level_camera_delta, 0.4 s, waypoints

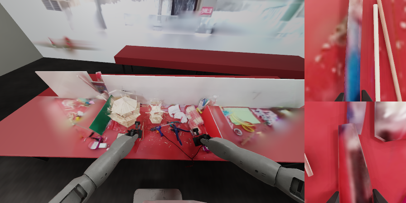R 400 882 336, 7 95 31, 97 -14 19, 28. L -132 865 409, 6 86 50, 99 0 -12, 15. Base. Camera 904, 0 73 68, 100 0 0

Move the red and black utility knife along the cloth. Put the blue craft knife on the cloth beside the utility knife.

R479469501502500501472 L497467482501501501485
